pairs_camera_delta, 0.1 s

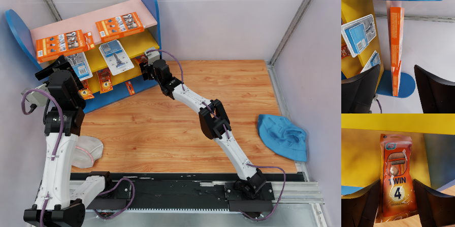R -118 -238 1065, -52 -63 58, 85 -47 25, 65. L -357 -157 701, -60 -61 52, -9 -60 -80, 69. Camera 961, -3 -50 -86

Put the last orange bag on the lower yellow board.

R: position x=+0 y=+0 z=+0 rotation rx=+0.0 ry=-0.1 rz=-0.2 grip=-41 | L: position x=+0 y=+0 z=+0 grip=+1
